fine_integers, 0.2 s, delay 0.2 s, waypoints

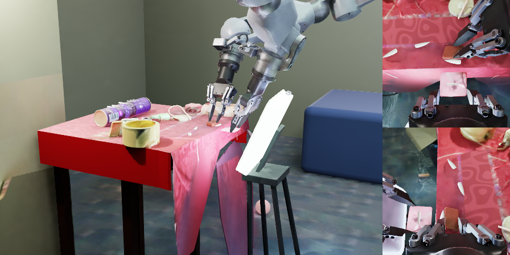R 566 -31 15, 2 53 -85, 100 -4 0, 24. L 488 -19 5, 44 -1 -90, -3 -100 0, 50. Camera -10 1180 347, 46 -85 -26, -88 -47 0
56556,-3072,1520,-19446,-18753,-5569,2360,48813,-1926,527,30561,-509,7008,4961

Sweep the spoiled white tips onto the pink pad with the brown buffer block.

55701,-2988,1384,-19384,-18706,-5639,976,49109,-2062,673,30555,-471,6978,3570
